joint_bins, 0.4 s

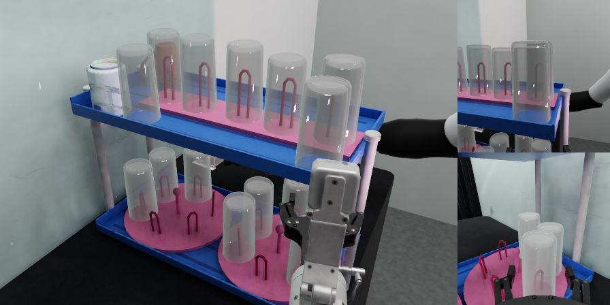R joints 34 26 -28 -48 38 -14 50, 621 -157 138, 65 76 1, 76 -65 0, 71. L joints 41 45 -28 -129 -53 5 -57, 287 125 290, 32 -95 2, -95 -32 -1, 71. Camera 165 589 631, 44 -75 -49, -86 -50 0

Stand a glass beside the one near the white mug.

128 128 128 128 128 128 128 254 138 110 164 133 167 98 153 255
